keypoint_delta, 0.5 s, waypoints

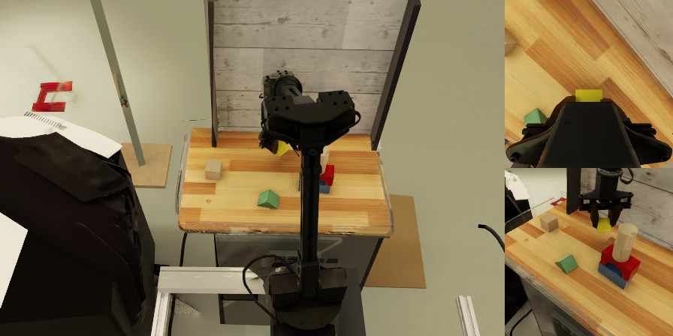R 48 745 627, 0 100 1, 72 -1 70, 28. Camera 809, 0 80 60, 100 0 0

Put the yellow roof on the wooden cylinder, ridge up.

R509470495520499520479500480
